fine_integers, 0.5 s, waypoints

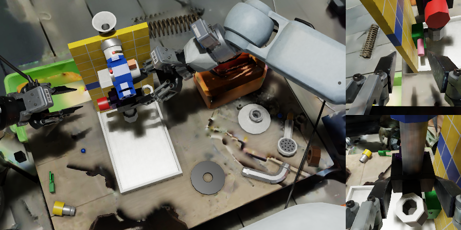R 489 -35 171, 6 87 -50, 100 -7 0, 50. L 530 83 168, 16 -78 -61, -96 3 -29, 39. Camera 100 30 984, 35 -15 -92, -39 -92 0
48905,-3490,17069,-16498,-15300,-9545,4990,53011,8341,16813,15989,-19042,10800,3901

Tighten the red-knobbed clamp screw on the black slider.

48883,-3474,17097,-16486,-15301,-9550,796,50259,7156,19135,15893,-14678,6396,3936
